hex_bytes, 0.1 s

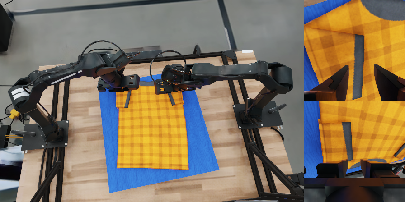R 62 828 406, -38 88 30, -92 -31 -25, 27. L -133 823 390, 31 95 -1, 94 -31 -10, 27. Camera 966, -2 92 38, 100 2 0

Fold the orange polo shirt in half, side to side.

8048007748008037F4A727F481177B800800800A53
